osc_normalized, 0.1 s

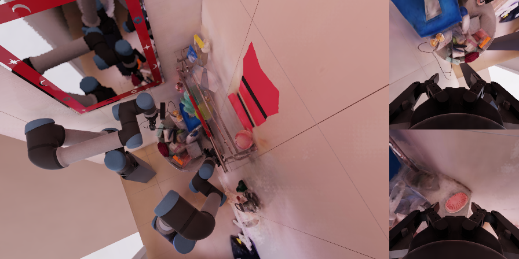R 480 -64 71, 51 19 -84, 16 -98 -13, 85. L 326 300 313, -2 1 -100, -67 -74 0, 85. Camera 214 -149 1527, 19 20 -96, 72 -69 0

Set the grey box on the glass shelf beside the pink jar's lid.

[-0.012, -0.005, 0.032, 0.000, 0.000, 0.000, -1.00, 0.000, 0.000, 0.000, 0.000, 0.000, 0.000, -1.00]
